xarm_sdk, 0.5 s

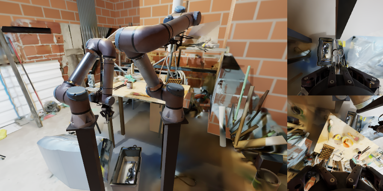R 376 -364 1341, 48 1 -88, 2 100 3, 87. L 325 212 726, -5 1 -100, 15 99 1, 18. Camera -806 -23 1443, 92 -9 -39, -10 -100 -1
right.set_servo_cartesian([375.7, -363.7, 1340.8, 178.3, 28.7, 178.1])
right.set_gripper_position(845)
left.set_servo_cartesian([325.0, 212.5, 726.3, 179.7, -2.8, 171.4])
left.set_gripper_position(171)

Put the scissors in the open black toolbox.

left.set_servo_cartesian([314.8, 219.0, 709.7, 179.5, -3.3, 171.1])
left.set_gripper_position(3)
